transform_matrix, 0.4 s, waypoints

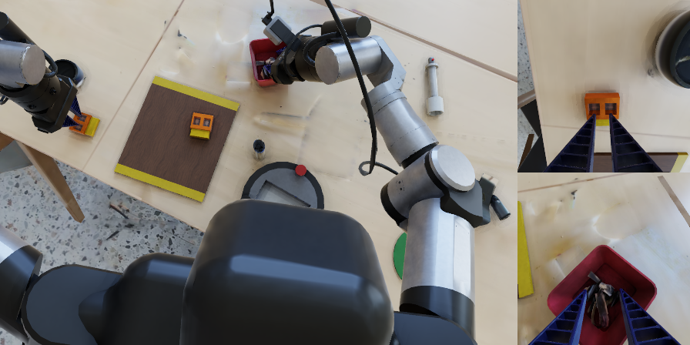R 565 33 52, 34 58 -74, 87 -50 0, 45. L 363 458 38, 0 0 -100, 99 -16 0, 19. Camera 92 -1 983, 21 3 -98, 14 -99 0
right matrix: 0.370 0.865 0.338 0.565 0.642 -0.501 0.581 0.033 0.672 0.002 -0.741 0.052; gripper: 0.045
left matrix: 0.164 0.986 0.001 0.363 0.986 -0.164 -0.001 0.458 -0.001 0.001 -1.000 0.038; gripper: 0.019

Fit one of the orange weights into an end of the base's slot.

right matrix: 0.370 0.865 0.338 0.565 0.642 -0.501 0.581 0.032 0.672 0.002 -0.741 0.052
left matrix: 0.164 0.986 0.000 0.364 0.986 -0.164 -0.002 0.457 -0.002 0.000 -1.000 0.019; gripper: 0.018
